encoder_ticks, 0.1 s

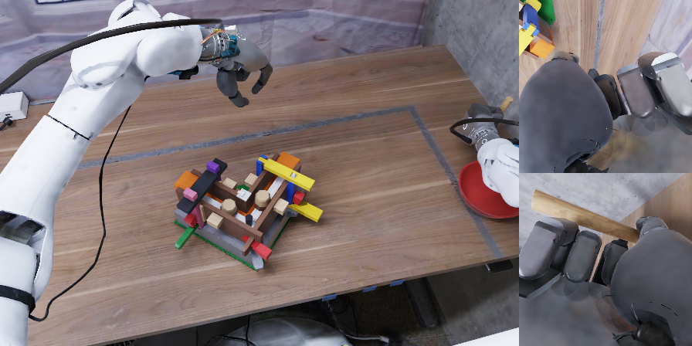R joints -49 -55 -17 -73 -110 2 14, 605 -653 62, 28 -88 -39, -96 -28 -7, 21, tips -30 -142 246, -29 -173 249, -8 -135 151, 11 -138 143, 32 -146 135. L joints -7 33 52 -91 29 -18 -57, 608 -19 312, 6 -4 -100, 73 -68 7, 22, tips -21 151 239, -20 179 239, 0 141 147, 18 144 139, 35 150 128. Camera 48 86 883, 55 -12 -83, -21 -98 0
1488,1418,1855,1223,797,2066,2206,21,-30,-142,246,-29,-173,249,-8,-135,151,11,-138,143,32,-146,135,1969,2420,2638,1010,2377,1838,1404,22,-21,151,239,-20,179,239,0,141,147,18,144,139,35,150,128

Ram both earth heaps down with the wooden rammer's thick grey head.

1491,1421,1853,1229,795,2064,2202,0,-28,-146,245,-28,-169,247,-8,-135,151,11,-139,143,32,-146,135,1969,2420,2638,1010,2377,1838,1404,25,-21,151,239,-20,179,239,0,141,147,18,145,138,35,150,128
